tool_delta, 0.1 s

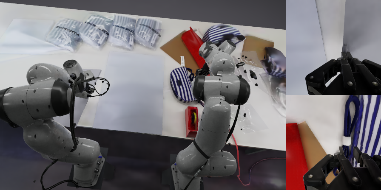R 443 1050 707, -30 95 -8, -92 -31 -25, 32. L -359 1046 552, 1 100 0, -97 1 22, 8. Camera 1126, 2 88 47, 100 -2 0

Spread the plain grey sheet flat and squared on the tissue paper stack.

R500500500500500500500 L500500500499501499492
